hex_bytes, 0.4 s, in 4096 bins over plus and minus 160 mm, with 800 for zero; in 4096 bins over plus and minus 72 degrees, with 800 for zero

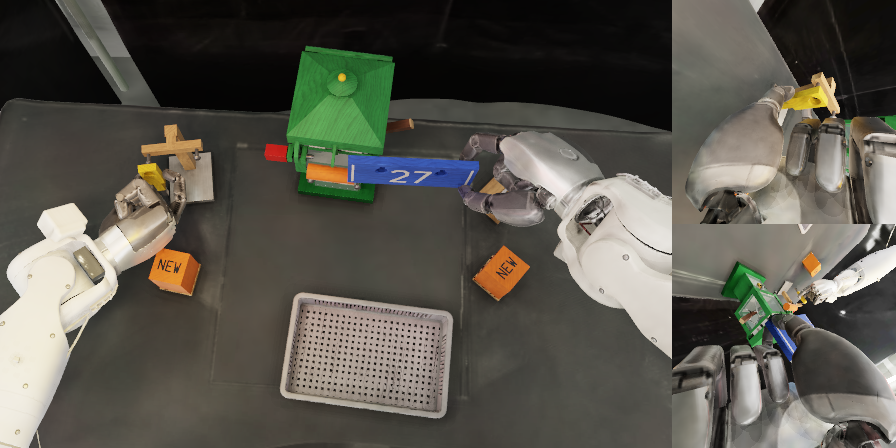R 154 700 278, -60 80 11, -13 4 -99, 8, tips -42 -85 194, -42 -100 193, -25 -77 96, -5 -80 91, 13 -87 82. L -271 845 342, -9 24 97, 98 -14 12, 24, tips -43 79 194, -44 112 195, -25 77 98, -4 79 93, 14 85 83. Camera 950, 0 95 30, 100 0 0

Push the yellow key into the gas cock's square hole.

800800800800800800FFF8008008008008008008008008008008008008008008007FB8017C4800800800E91800800800800800800800800800800800800800800800
